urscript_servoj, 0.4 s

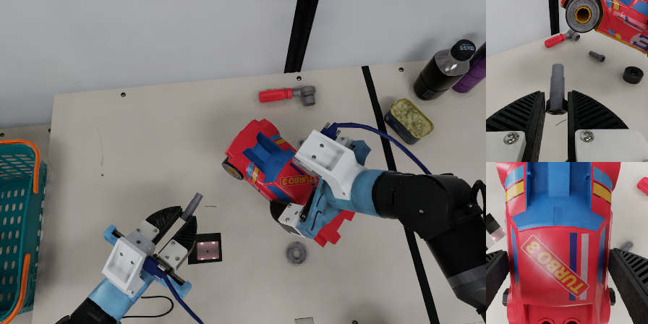R joints 8 77 -61 28 53 -51, 318 -147 171, 38 44 -81, 73 -68 -2, 95. L joints -39 75 -19 7 -33 -5, 284 53 133, 71 -62 -33, -65 -76 0, 20. Camera 169 -44 723, 33 -3 -94, -11 -99 -1
servoj([0.1471, 1.3478, -1.0631, 0.4943, 0.9182, -0.8891]) # right
rq_move(3) # right
servoj([-0.6786, 1.3105, -0.3261, 0.1276, -0.5777, -0.0890]) # left
rq_move(202) # left

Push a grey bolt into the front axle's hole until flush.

rq_move(111) # right
servoj([-0.7603, 1.3596, -0.3862, 0.0636, -0.6453, -0.0359]) # left
rq_move(240) # left
